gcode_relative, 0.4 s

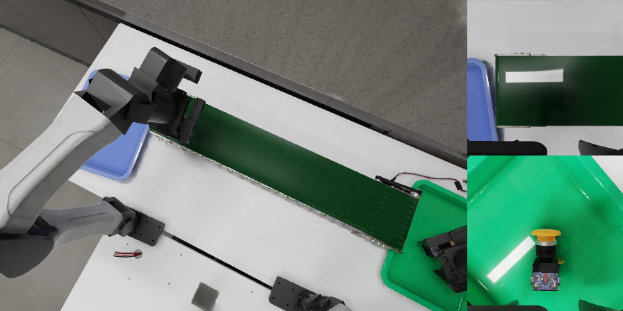R 238 -510 45, 20 -20 -96, -71 -70 0, 74. L 265 209 171, 33 -2 -94, -4 -100 0, 74. Camera 144 -12 755, 20 11 -97, 40 -92 -2

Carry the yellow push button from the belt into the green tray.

T1 G91 G1 X-3.8 Y3.5 Z23.5 A-0.2 B0.1 C-0.1 S73.8
